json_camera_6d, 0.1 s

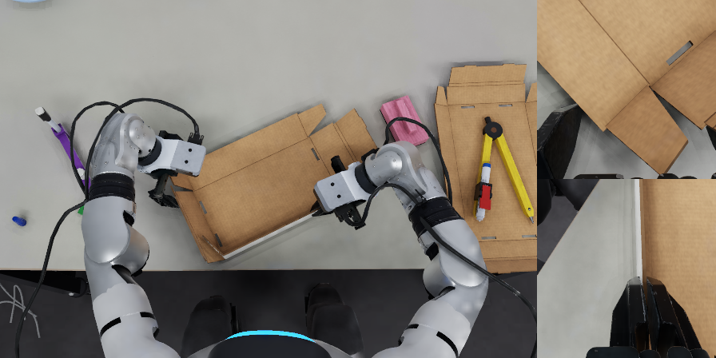R 80 53 921, -63 47 62, -44 -87 21, 2. L -147 5 958, 38 43 82, -23 90 -37, 83. Camera 938, 0 -28 -96
{"right": {"position": [0.080, 0.053, 0.921], "rotation": [-0.635, 0.140, -0.759, -0.443, -0.872, 0.210], "gripper": 0.002}, "left": {"position": [-0.147, 0.005, 0.958], "rotation": [0.898, 0.049, -0.437, -0.227, 0.902, -0.367], "gripper": 0.083}}

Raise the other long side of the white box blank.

{"right": {"position": [0.080, 0.053, 0.921], "rotation": [-0.635, 0.141, -0.759, -0.443, -0.872, 0.209], "gripper": 0.000}, "left": {"position": [-0.152, 0.005, 0.958], "rotation": [0.906, 0.060, -0.420, -0.236, 0.895, -0.379], "gripper": 0.083}}
